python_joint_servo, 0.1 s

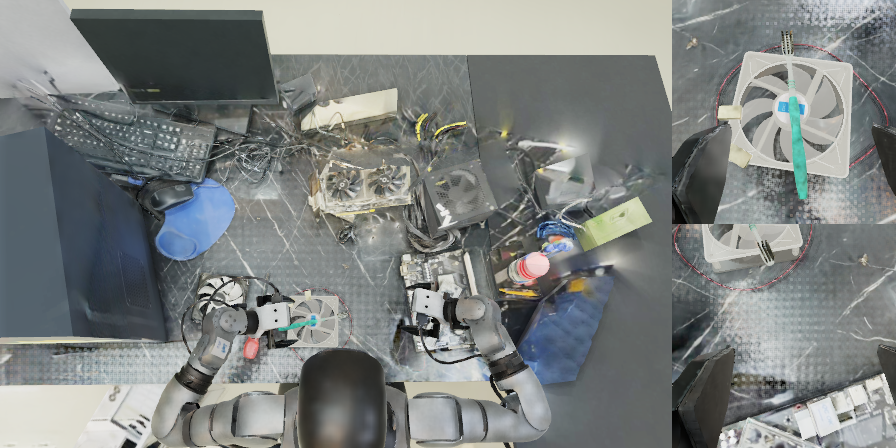R joints -2 -66 2 -24 28 22 62, 203 -143 116, 13 71 -70, 98 -18 -1, 79. L joints 6 64 5 -39 -21 31 -63, 174 112 107, 10 -73 -68, -99 -14 1, 79. Camera 76 27 1081, 32 -1 -95, 1 -100 1
right.servo_j([-0.040, -1.159, 0.044, -0.427, 0.493, 0.390, 1.083])
right.gripper.move(0.079)
left.servo_j([0.105, 1.112, 0.092, -0.677, -0.370, 0.548, -1.096])
left.gripper.move(0.079)

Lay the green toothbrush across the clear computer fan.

right.gripper.move(0.080)
left.servo_j([0.109, 1.111, 0.111, -0.672, -0.382, 0.541, -1.106])
left.gripper.move(0.080)
